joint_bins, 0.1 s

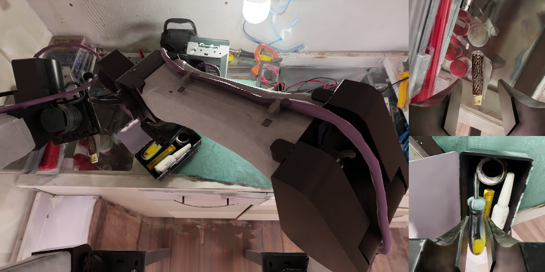R joints 50 116 94 -57 15 91, 286 93 86, 32 -4 -95, -64 -75 -18, 21. L joints 7 82 43 -18 -13 -8, 311 302 67, 51 29 -81, 36 -93 -11, 48. Camera 59 -13 567, 43 2 -90, 1 -100 -2

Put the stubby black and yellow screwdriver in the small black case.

128 128 129 127 129 128 23 128 128 128 128 128 128 142
